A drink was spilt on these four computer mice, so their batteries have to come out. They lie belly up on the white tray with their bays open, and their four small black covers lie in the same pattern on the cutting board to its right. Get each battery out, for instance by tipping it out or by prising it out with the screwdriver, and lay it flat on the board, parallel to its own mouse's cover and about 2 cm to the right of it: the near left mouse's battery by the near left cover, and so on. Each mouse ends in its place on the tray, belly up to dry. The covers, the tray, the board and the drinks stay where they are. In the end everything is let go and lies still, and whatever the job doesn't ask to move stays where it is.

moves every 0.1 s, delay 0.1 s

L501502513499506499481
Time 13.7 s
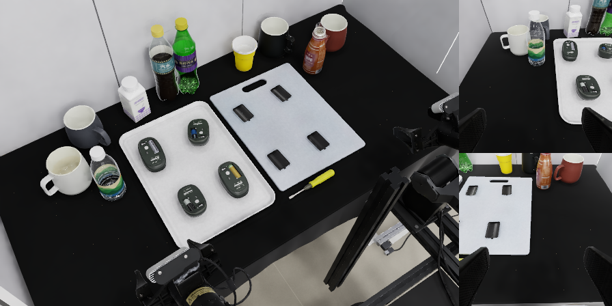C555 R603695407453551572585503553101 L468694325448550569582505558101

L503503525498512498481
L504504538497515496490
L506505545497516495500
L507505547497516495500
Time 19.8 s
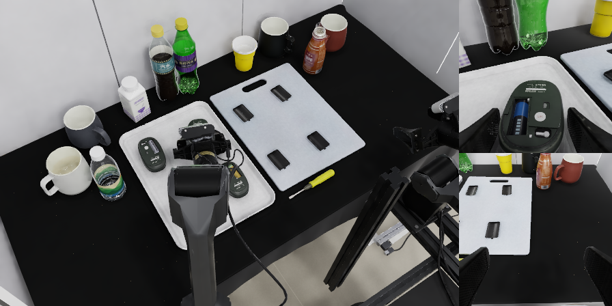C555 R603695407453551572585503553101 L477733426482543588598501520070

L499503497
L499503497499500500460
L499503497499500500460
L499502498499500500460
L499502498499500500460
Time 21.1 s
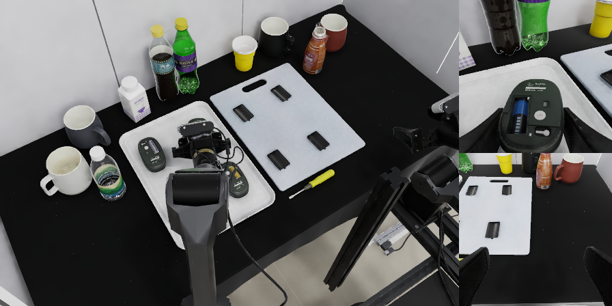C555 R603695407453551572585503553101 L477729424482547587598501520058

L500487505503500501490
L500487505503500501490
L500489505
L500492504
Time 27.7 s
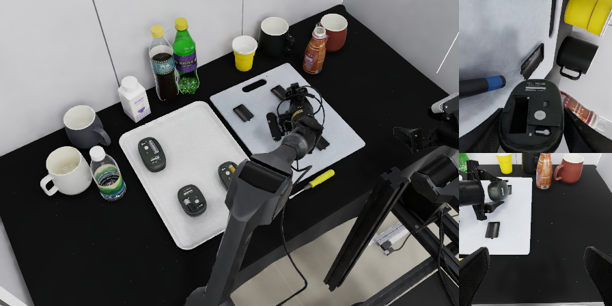C555 R603695407453551572585503553101 L543723448505546588481413546058

L500491501506529561490
L485488496506520548490
L471485491505512535490
L470487492504505520490
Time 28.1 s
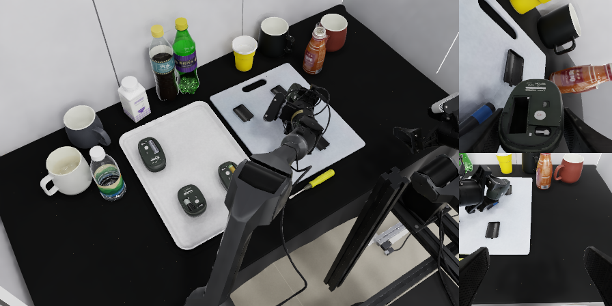C555 R603695407453551572585503553101 L543722447506546589547421538058

L463489492504502519490
L456492491504500520490
L460493492504500517490
L459494491503500517490
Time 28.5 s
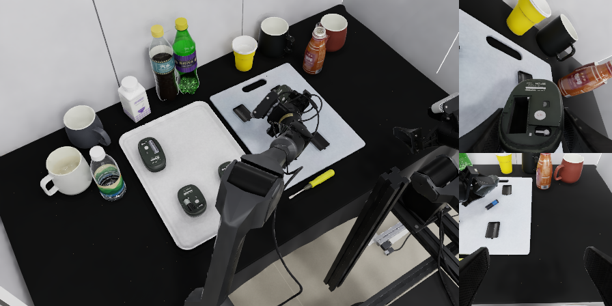C555 R603695407453551572585503553101 L533721444502545589565432533058

L456495490503501518490
L460495491503500516490
L459496491503500517490
L455497490503500518490
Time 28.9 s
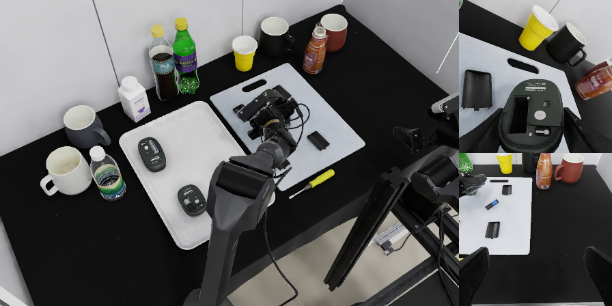C555 R603695407453551572585503553101 L522721440497544590577444530058

L459497490503501517490
L458497489503501517490
L455497489503502517490
L456497489503501516490
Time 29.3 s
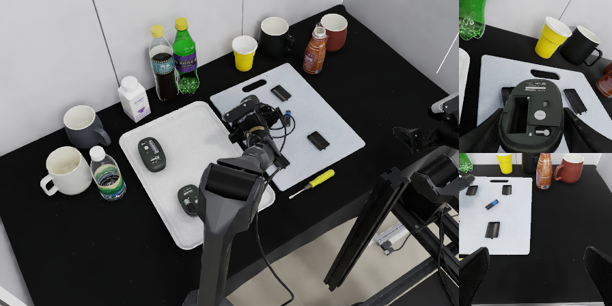C555 R603695407453551572585503553101 L510723436493543590587459527058

L456498489502501516490
L454499488502501516490
L453500487502502516490
L454502487502502516490
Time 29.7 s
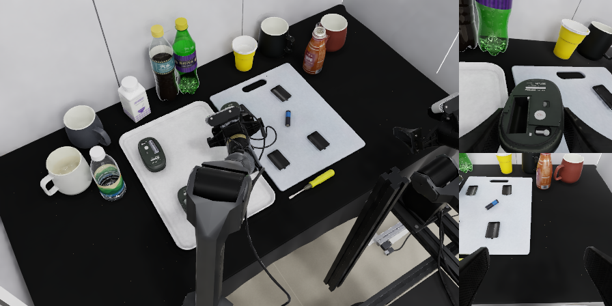C555 R603695407453551572585503553101 L497725432489543590594476523058

L454503487501502515490
L456503487501502514490
L463508489500502512490
L469511491499503511490
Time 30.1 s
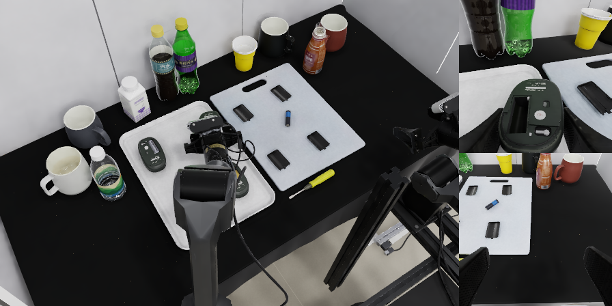C555 R603695407453551572585503553101 L483729427485543589598493520058

L478512494499502507490
L485514495498500504490
R495502502495498498469 L491510496
R489503504489496497469 L494504497
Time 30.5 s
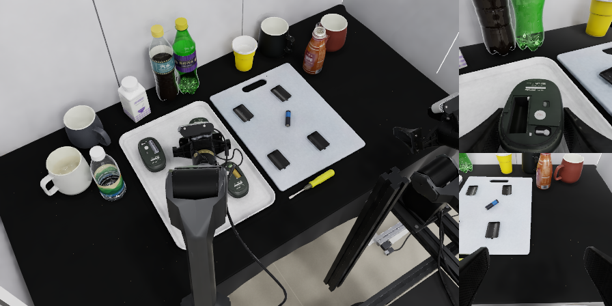C555 R603695407453552572585503553094 L477732426485545588599500517058

R482504508483495495483 L494501498
R477504510480495493500 L494500498
R473505512479497492500 L494500498502498500526
R471505514479499491500 L495500498502498500526
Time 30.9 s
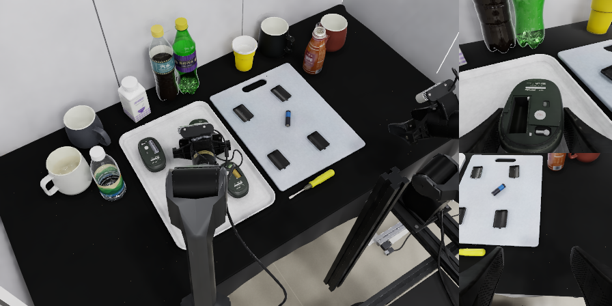C555 R597698409454568557582507557071 L477733425485545588599500517060

R466505516480502491500 L496500499501499500521
R462505517481504491500 L497501499
R472503515489505493500 L499502499
R473503516492507494500 L500496499501500500500
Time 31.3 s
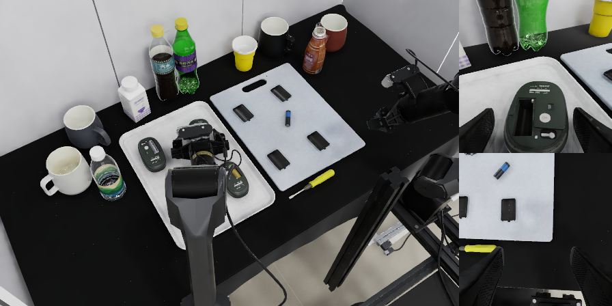C555 R586700413464585538584511553071 L476732425484544589598501518083

R469505518492509494500 L500489499503500500500
R466505519491510494500 L500484500504500500500
R464507520493511494500 L498475499505501500500
R463508520494512495500 L495468497506501500500
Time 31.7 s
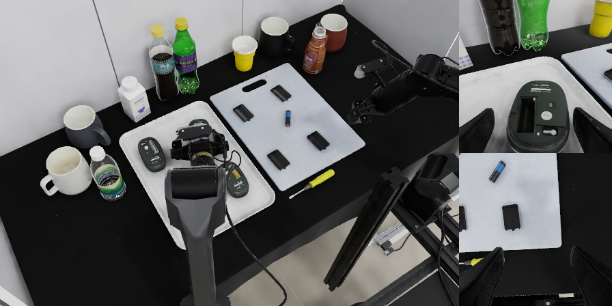C555 R577703418475592531589510544071 L476731425484543589598501518083

R462509521495513496500 L493465495507501500500
R472506516497510498500 L494474496505500500500
R472508515499510498500 L488484489502499499492
R469510517499512498500 L480490483499497499492
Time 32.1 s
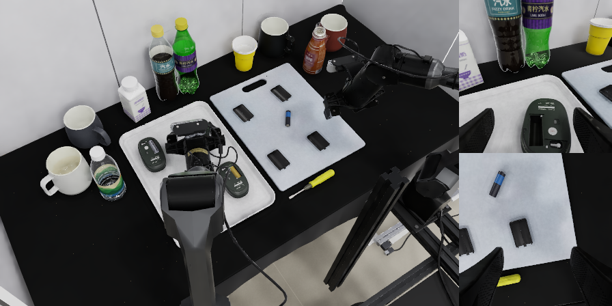C555 R566707423485595526595506531071 L473722424484537592598500517081

R464513520499515498500 L474492478498496500495
R473509515500511499500 L480494484499497500500
R474512514500511499500 L480498483498497500500
R472516515500513498500 L477500480497496499500
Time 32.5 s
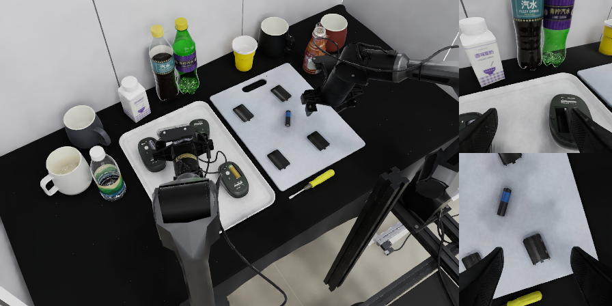C555 R556711428492596526598504517071 L466721418480538590598500522075

R469519517500514498500 L475501478497496499500
R477515513501511499500 L480500483497497499500
R481512511502509500500 L484500486498497499500
R483511510502508500500 L486500488498497500500
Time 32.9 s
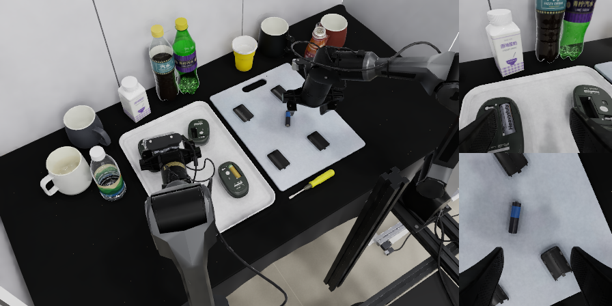C555 R547717432498597526600502503071 L458722411476541588596500526075

R483510510502508500500 L487500488498497500500
R486509509502506500500 L489499490498498500500
R488507507502505500500 L491499491498498499500
R490505506502504500500 L493499493
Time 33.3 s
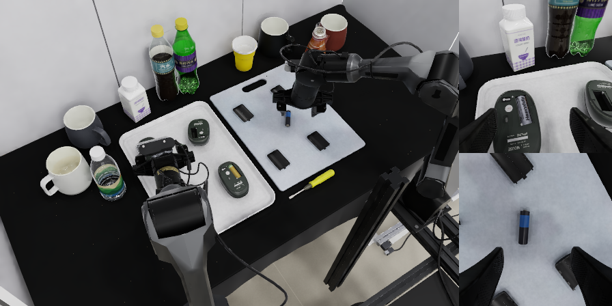C555 R543721434500596527600501494071 L454723408473542587596501529075

R491504506502503500500 L494499494
R492504505501503500500 L494498494499499500500
R492504505501503500500 L494498494
R492504505501503500500 L494498494499498500500
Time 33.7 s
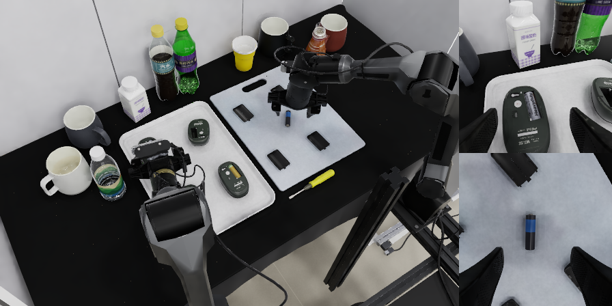C555 R540724435502596527600501490071 L451723406472543586595501530075

R494502504 L496498496
R497500503 L499497498
R498499502 L499497498
R499499502 L499497498
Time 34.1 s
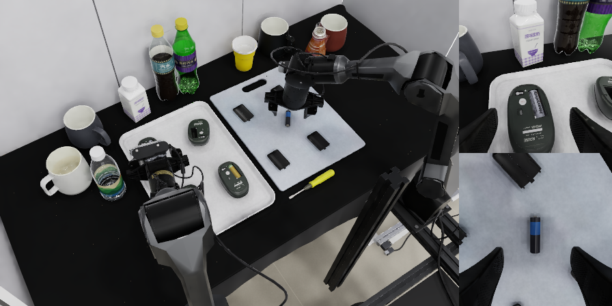C555 R539725436502596527599501488071 L450723405472544585595501531075

R499499502 L499498498
R499499502 L500498499
L500498499
hold
hold
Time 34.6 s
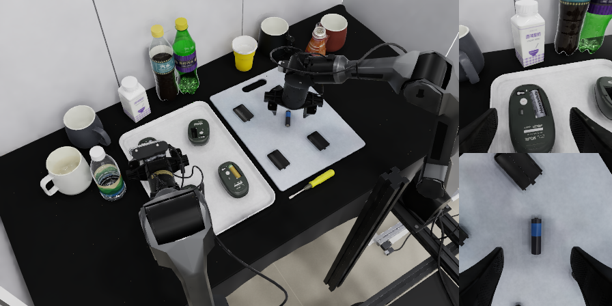C555 R539724436502596528599501488071 L450723405471544585595501532075

hold
hold
R500513507499500500465 L498514504498500499506
R501524513498500500465 L497526507497499499506
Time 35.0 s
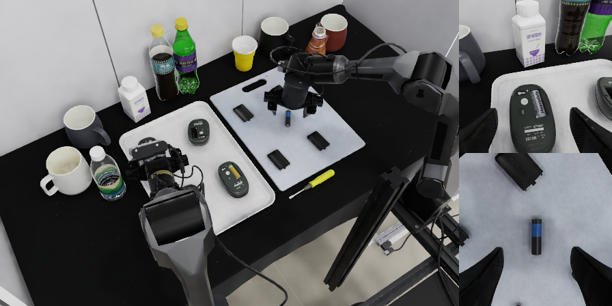C555 R538725437502596528599501488064 L450723405471544585595501532076

R501523513498500501479 L497525508497499499500
R503523508 L497520508499499499500
R503523502497498499500 L498516508500500500500
R502518499497498499500 L499510507
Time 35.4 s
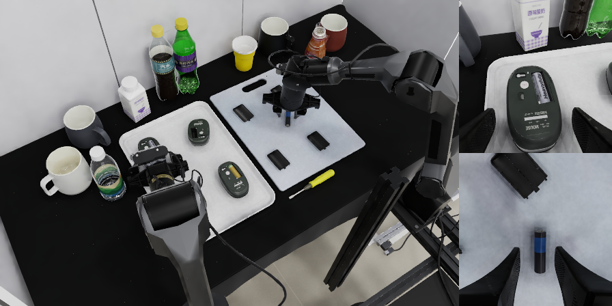C555 R538731440502596527599502488036 L450732405471550582594501533080

R503511499498499499487 L499504506501500500489
R503505499498500500487 L499499506502500500489
R503504499499500500493 L499499505502500500494
R504504499 L499500505
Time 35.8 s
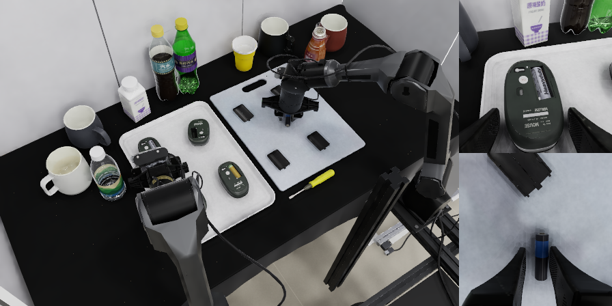C555 R538734440502596526599501489023 L449734405471550582594501533071

R504504498 L499500505
R503502499 L500499505
R501501500499501500477 L500498503501500500460
R501500500499500500477 L500499502500500500460
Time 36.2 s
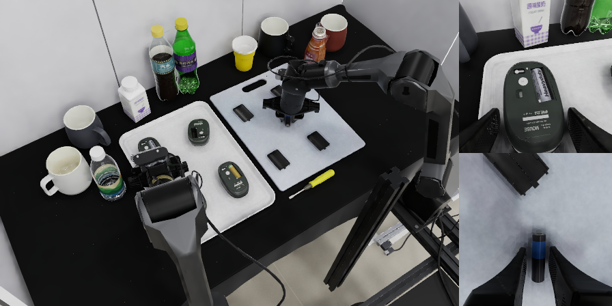C555 R539735440502597525599500489018 L449734406471549582594501533064

R500499500500500500487 L501500501500500500460
R500499500500500500488 L501500501500500500460
R500494500500500500488 L501495500500500500460
R500489500 L501489500
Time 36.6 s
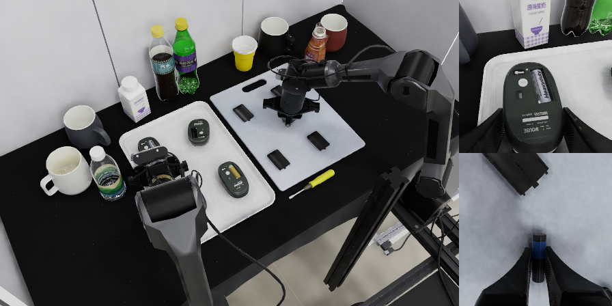C555 R539735440502597525599500489013 L449734406471549582594501533058

R500480500 L501480500
R499471500 L501471500
R499475501 L500476501
R499483501 L501486500
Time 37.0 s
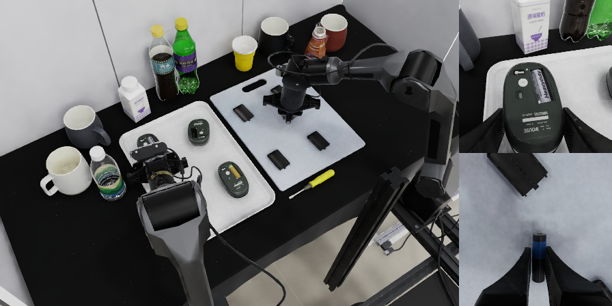C555 R538731440502597525599501490013 L449729406471550582594501533058

R500491500 L501493500
R500493500 L501495500
R500493500 L500495500
R500493500 L500494500
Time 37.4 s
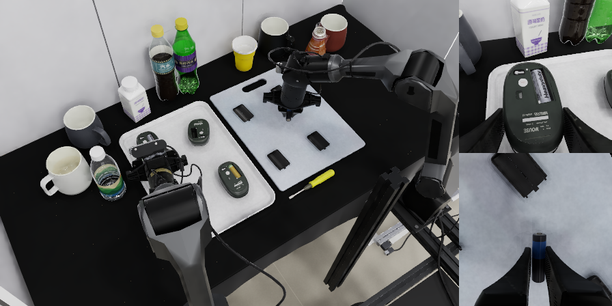C555 R538729440502597525599500490013 L449728406471550582594501533058

R499494501 L500495500
R499497501 L500497500
hold
hold
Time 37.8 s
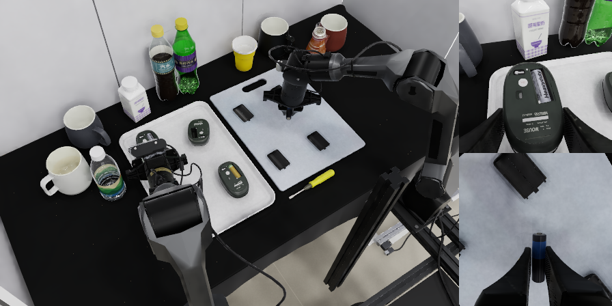C555 R538728440502597525599501489013 L449727406471549582594501533058

hold
R502499509499494501490
R503498519499488501490
R505498528499482501490
R504499532500479502490
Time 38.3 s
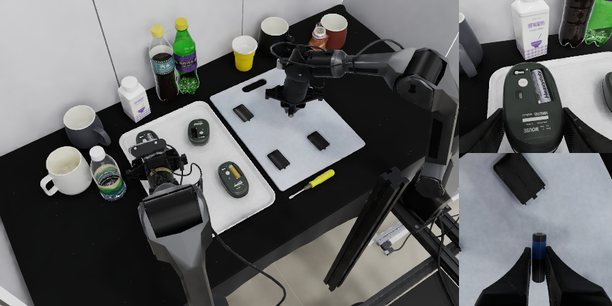C555 R540727443501597523600500497013 L449727406471549582594501533058

R503500534501477502490
R502501534502477502490
R502503533502477502490
R502505533503477502490
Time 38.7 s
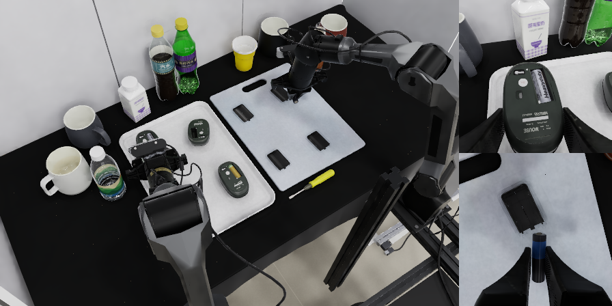C555 R543726454493597522598502521013 L449727406471549582594501533058

R502507533504477501490
R502508533504477501490
R501512529504479500490
R501514525503481500490
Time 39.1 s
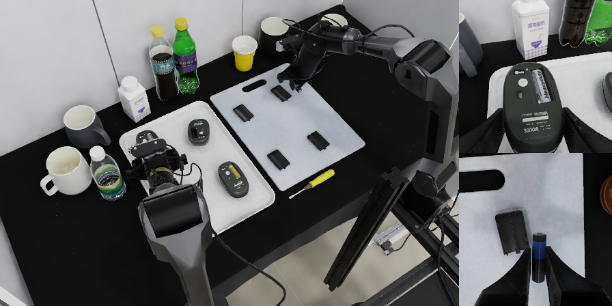C555 R545727464486597522589502546013 L449727406471549582594501533058

R499517516502486499490
R498518510500490499490
R497517506499495499490 L513494506502506502490
R497516505 L526487511503512504490
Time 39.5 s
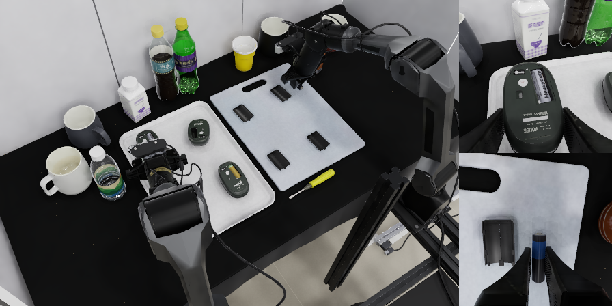C555 R545731469485597520581501559013 L449727406471549582594501533058

R497513504 L527486512504512504490
R497509504 L531487514504514505490
R498507503 L535490516504515505490
R498507502 L533491516504514504490
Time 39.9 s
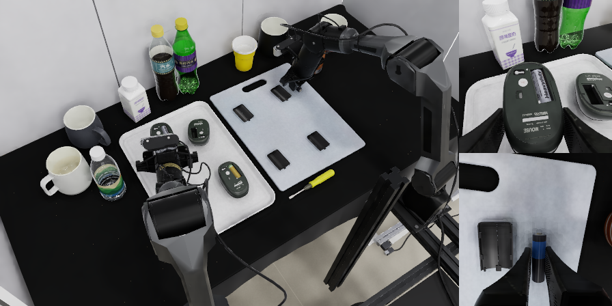C555 R545733469485597519580501560013 L458723410481546587598505519058

R499507502 L536491517504515504490
R499506502 L537493518504516504490
R499505501 L535496516504515503490
R500504500499500499515 L537498516504515503490
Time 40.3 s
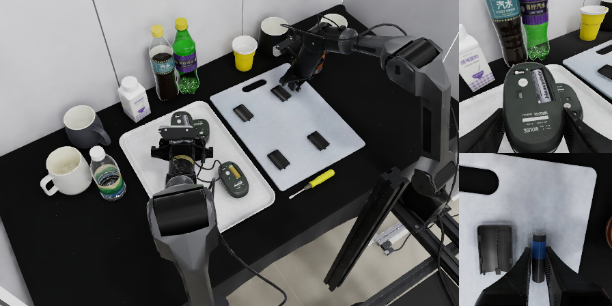C555 R545734470484597520580501560013 L470719416494542591600510502058

R501503500499500499515 L539499517503516503490
R501501500499500499511 L536499516503514503490
R501492499501500501500 L537499516504515503490
R501484499502500502500 L539499516504516503490
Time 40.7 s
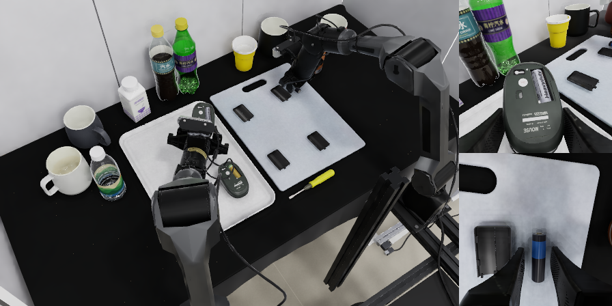C555 R545735470484597519580501560027 L482718421508538592598514486058

R501480499503499502500 L537499515504515502490
R510475492503499502500 L539499516504515503490
R519472484502499502500 L540499517504515503490
R522473482 L537500515504514502490
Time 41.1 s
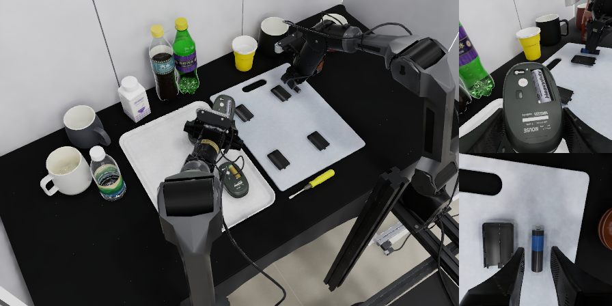C555 R546730469482596522579501561027 L494717427522535591593520470058

R525475479502500501509 L537501514504514502490
R528477476502500501509 L538501514505515502490
R531478474 L539501515505515503490
R530478476502500501500 L541502516505516503490
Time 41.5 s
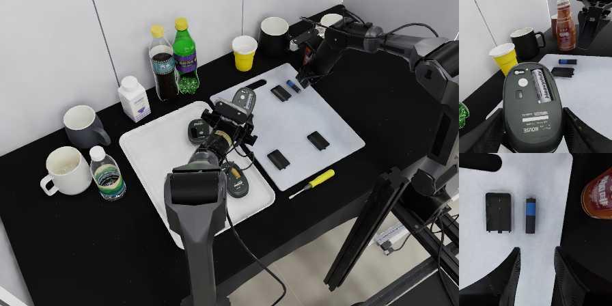C555 R554721462480595524579501561035 L506716432535531588586526457058

R528479477502500501500 L541504515505515503490
R526482478502500501500 L538505514504514502490
R518488484 L526506508503510501490
R510494490 L522506507502508500490
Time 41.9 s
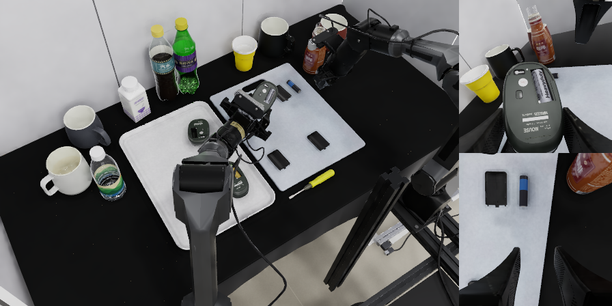C555 R563715456479594527580501561035 L518715438548528584577533445058

R504497494 L519507506502507500490
R503499496 L519507506502507500490
R502499496 L518507505501507500490
R502499496 L515506504501506500490
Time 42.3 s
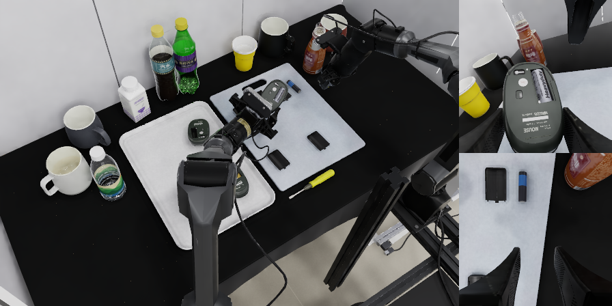C555 R564714455478594527579501561035 L524716440553526581572536441058

R502499497 L513506503500505500490
R502499497 L511506502500504500490
R501499498 L511506502500504499490
L510506503500504499490
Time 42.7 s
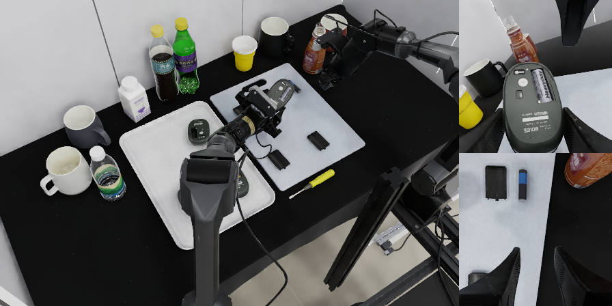C555 R565714454479594527579501561035 L528717442557525578569538438058

L509506502500503499490
L507505501513507516490
L505505499526511533490
L503505499536514546490
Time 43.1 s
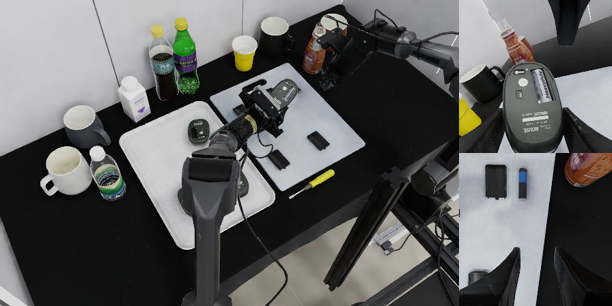C555 R565714454479594527579501561035 L530717443558525577561549438058

L502505499540516551490
L502505499540516552490
L502505499540516552490
L501505499540515551490
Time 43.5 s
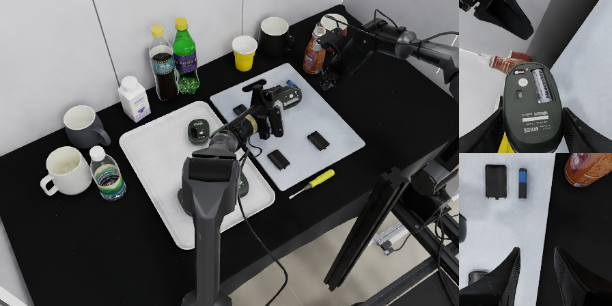C555 R565714454479594527579501561035 L530717443559525577509593464058

L501505500541515552490
L501505500541515552490
L501504500540515551490
L501504500527510534490
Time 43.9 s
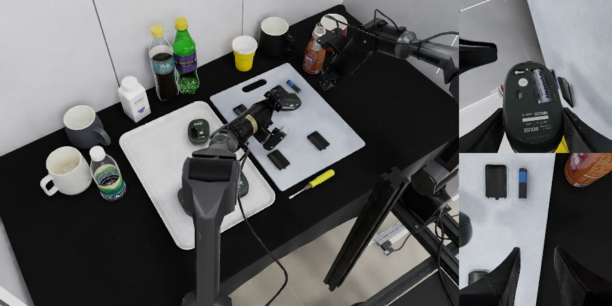C555 R565714454479594527579501561035 L530718442559524577449585512058

L501504500513505517490
L501504500504502505490
L501504500
L501504500
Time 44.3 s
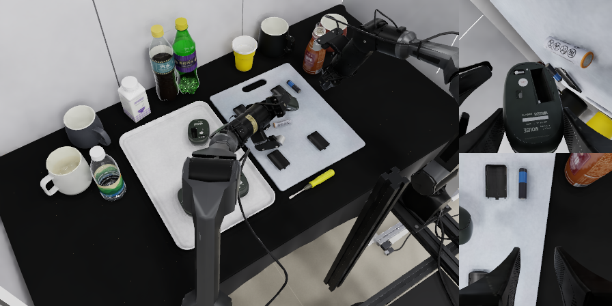C555 R565714454479594527579501561035 L530718442559524577433568530058

L501505499
L501504499
L501504499
L500503500
